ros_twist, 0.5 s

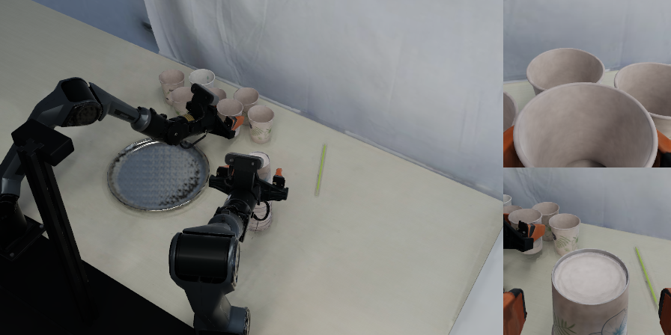R 321 -168 198, 90 30 -31, 32 -95 1, 91. L 553 56 82, 92 -21 -32, -23 -97 -1, 67. Camera -496 -666 1215, 59 36 -72, 53 -85 0

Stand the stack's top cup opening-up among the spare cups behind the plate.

right_twist: {linear: {x: 0.040, y: 0.014, z: -0.015}, angular: {x: -0.03, y: 0.03, z: 0.00}}
right_gripper: {position: 0.070}
left_twist: {linear: {x: 0.000, y: 0.001, z: -0.035}, angular: {x: 0.00, y: 0.00, z: 0.00}}
left_gripper: {position: 0.063}
